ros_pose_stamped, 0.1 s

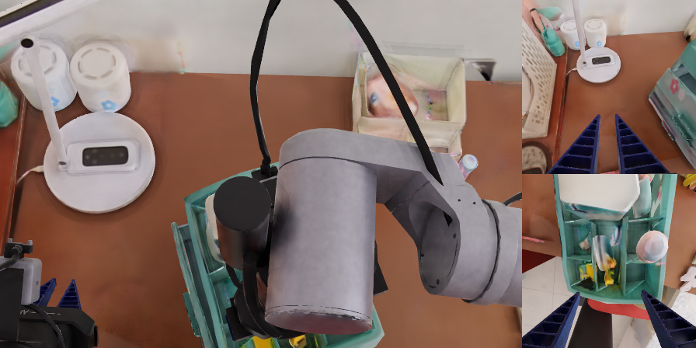R 357 -12 301, 11 3 -99, 24 -97 0, 81. L 433 251 214, 79 -10 -61, -14 -99 -2, 21. Camera 190 40 1008, 42 -3 -91, -8 -100 0
right_pose: {position: {x: 0.3572, y: -0.0120, z: 0.3011}, orientation: {x: -0.991, y: -0.119, z: -0.055, w: 0.009}}
right_gripper: {position: 0.0806}
left_pose: {position: {x: 0.4331, y: 0.2513, z: 0.2137}, orientation: {x: 0.894, y: -0.067, z: 0.442, w: 0.024}}
left_gripper: {position: 0.0209}

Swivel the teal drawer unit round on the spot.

right_pose: {position: {x: 0.3561, y: -0.0085, z: 0.2973}, orientation: {x: -0.992, y: -0.119, z: -0.038, w: 0.005}}
right_gripper: {position: 0.0798}
left_pose: {position: {x: 0.4331, y: 0.2512, z: 0.2137}, orientation: {x: 0.894, y: -0.068, z: 0.442, w: 0.023}}
left_gripper: {position: 0.0208}
